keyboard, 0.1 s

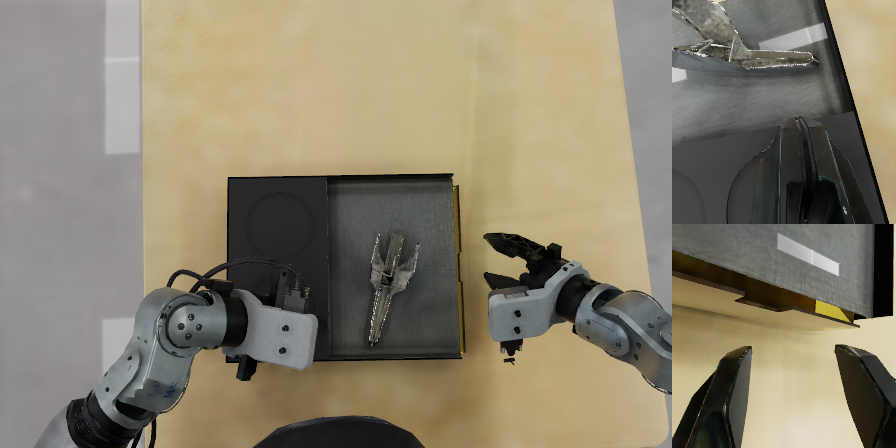R 177 788 110, -59 66 46, -8 -62 78, 45. L -20 754 33, 73 68 0, -17 18 -97, 0. Camera 859, 0 98 19, 100 0 0

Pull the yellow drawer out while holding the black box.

R> f2 s5 i2 l1 L> a3 w2
